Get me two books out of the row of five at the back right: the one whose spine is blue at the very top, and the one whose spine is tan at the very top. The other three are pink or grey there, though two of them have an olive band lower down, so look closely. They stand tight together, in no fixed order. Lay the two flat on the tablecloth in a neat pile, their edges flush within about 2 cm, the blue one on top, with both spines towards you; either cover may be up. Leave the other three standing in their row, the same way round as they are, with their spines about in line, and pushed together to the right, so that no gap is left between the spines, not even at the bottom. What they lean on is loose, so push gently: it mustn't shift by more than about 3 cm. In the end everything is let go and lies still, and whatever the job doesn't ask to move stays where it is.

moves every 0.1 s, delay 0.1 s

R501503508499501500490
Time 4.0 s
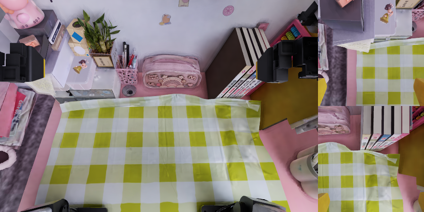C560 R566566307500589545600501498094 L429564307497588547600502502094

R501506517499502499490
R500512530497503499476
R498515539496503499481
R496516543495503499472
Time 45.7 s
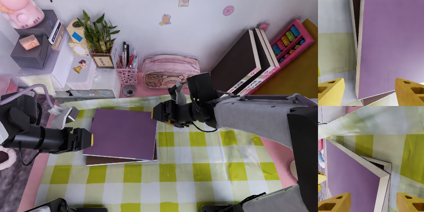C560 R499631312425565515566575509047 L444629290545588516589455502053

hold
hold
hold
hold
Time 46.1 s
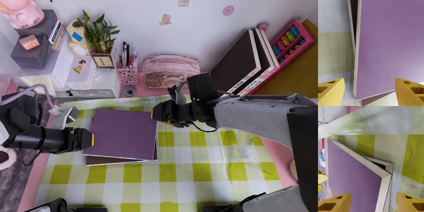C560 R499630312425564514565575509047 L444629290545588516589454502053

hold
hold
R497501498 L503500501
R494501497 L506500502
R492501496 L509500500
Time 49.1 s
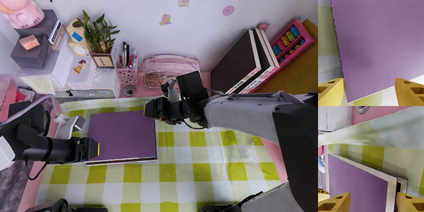C560 R493630315426565518567574509047 L449630283543589516590456503053

R530483484496498500490 L482483506
R546468479495499498490 L470472510
R557461499504513488485 L462455518506502507500
R560463519513524477490 L461445520508503512500
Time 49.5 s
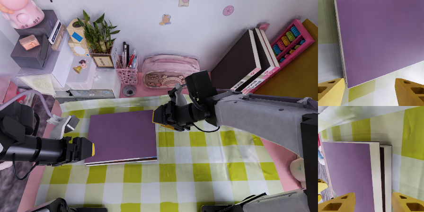C560 R501627307428569508570572499035 L447624282550586513586449507053

R556475530517532470491 L464444519510503520500
R556486535517539466495 L464447517510501527500
R554495531514542465493 L466452514510499532500
R552497524512542465495 L468456512508497534500
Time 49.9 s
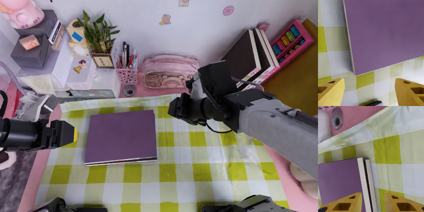C560 R514620312453582533584553489022 L441605287541589521591458499053

R552495522512542465494 L468461509506494534506
R552490522514542466500 L467462508506492533506
R550489522515541466494 L468469507505491529500
R550492519514540466495 L470475505504491524500
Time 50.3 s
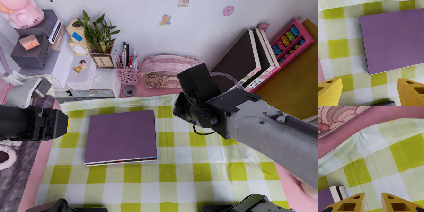C560 R522621316494588548590526464014 L438593290519594529598482494059

R548492519515538467495 L473484503502491518500
R546490521516537468500 L476488502501492514500
R543492526517534469500 L479490502501493512500
R540493531518532470500 L480490502502495511500
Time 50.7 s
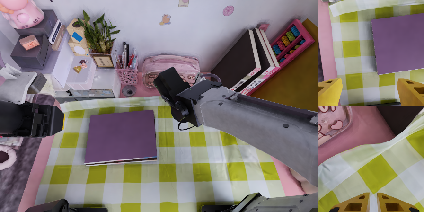C560 R531624319537581547579500438006 L436590291509595531600492497059

R537505543518526475494 L481490503502495510500
R535516554517521479494 L482490503502495510500
R538525557512513485500 L484492502501496509500
R544530556507506489500 L487497500500497507500
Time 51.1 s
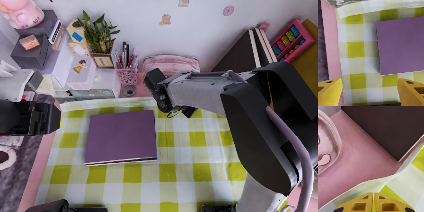C560 R536633333561566544562494422000 L434588291504595532600496499059

R549516535501503490500 L491499500500498505500
R552504515495501488500 L495500500
R551501499492502490500 L497500500
R550502492492503491500
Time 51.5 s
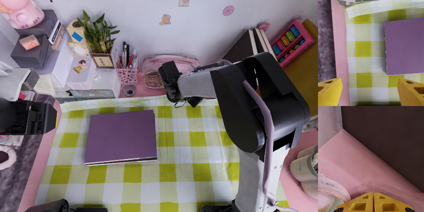C560 R546639347565561546559499419000 L432588291499595532600501501059

R546500487493504492500
R545499483493505493500
R543498482493505495500
R542496482494505496500
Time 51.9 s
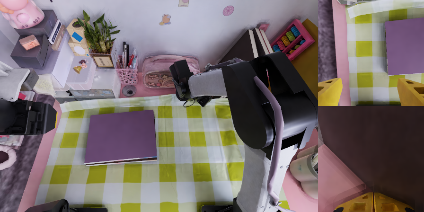C560 R554639347567560543558495418000 L431588291498595532600501501059

R544495482495506495500
R547494482496507495500
R543493482496508494500
R540493482496508494500
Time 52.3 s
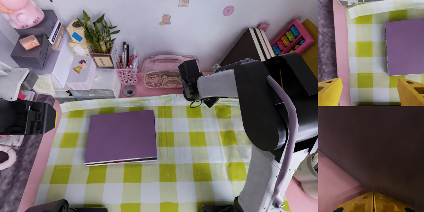C560 R559639345566562542557494418000 L431588291498595532600502501059

R540493482497508493500
R539493482497509492500
R540493482497509491500
R540493482497509490500
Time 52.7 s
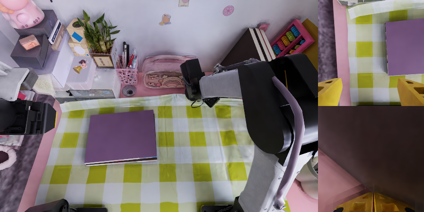C560 R559639345564564543558496419000 L431588291498595532600502501059

R540493482497509490500
R540493482497510490500
R540493482497510490500
R539493482497510490500
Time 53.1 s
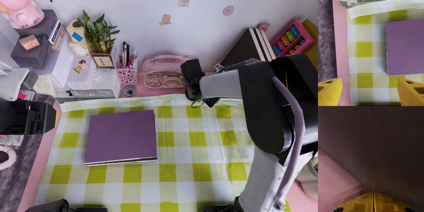C560 R559639345564564543559496419000 L431588291498595532600501501059

R529494479496511490500
R518496476494513490500
R504486472496510492514
R489476475502505495507
R487458474507495498508
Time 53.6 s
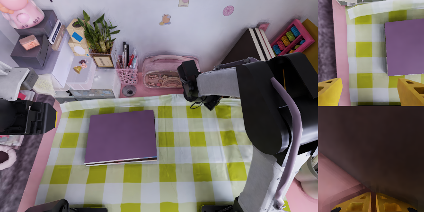C560 R559639339568566533555486417007 L431588291499595532600501501059

R488441472512486501500
R499434470514477499516
R507440469513470493512
R513461462506467487517
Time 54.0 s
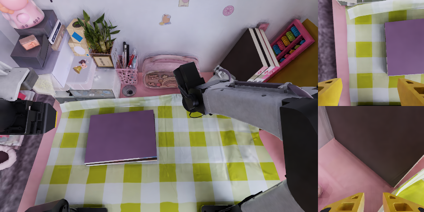C560 R551623332556562556568505427021 L431588291499595532600501501059

R515478457500465482512
R514490457497465482517
R512495458498464483511
R514496461500468486515
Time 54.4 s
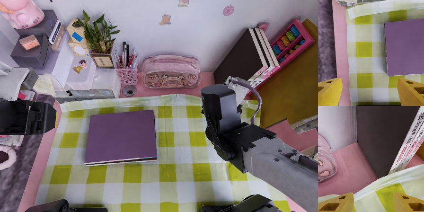C560 R553613320534552579590505457044 L431588291499595532600501501059

R513495464503470489511
R517494474504483492509
R519494482506493494500
R514500490503498495500
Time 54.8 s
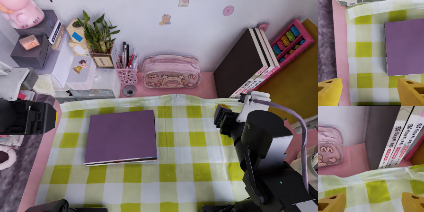C560 R557607310517542589598502480059 L431588291499595532600501501059

R511509492499500496500
R508512494497501496500
R510511494497503497500
R511510494497504497500
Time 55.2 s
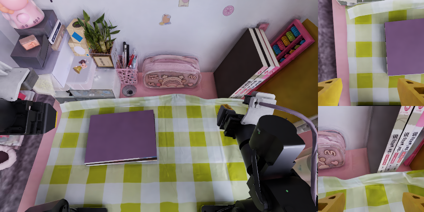C560 R558605309514539591599502484060 L431588291499595532600501501059

R511510494498504497500
R509507496499503498500
R506504497499503498500
R504501499
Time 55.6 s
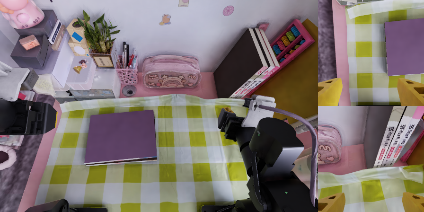C560 R560608308516541590598500482060 L431588291499595532600501501059

R503500499
hold
hold
hold
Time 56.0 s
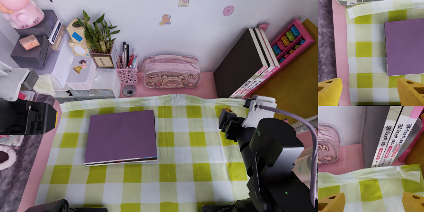C560 R561608308518541589598499481060 L431588291499595532600501501059

hold
hold
hold
hold
